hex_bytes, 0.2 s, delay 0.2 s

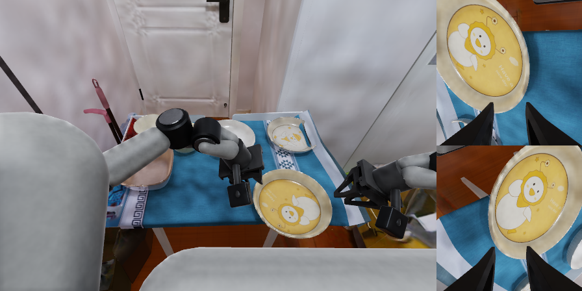R 294 447 263, -45 88 15, -84 -47 27, 30. L 89 448 307, 46 89 -2, -88 46 6, 30. Base. Camera 547, 0 72 69, 100 0 0

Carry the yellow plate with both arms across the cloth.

8527FB94E7BC830814AA18408539477FE8277F9AB3800800800
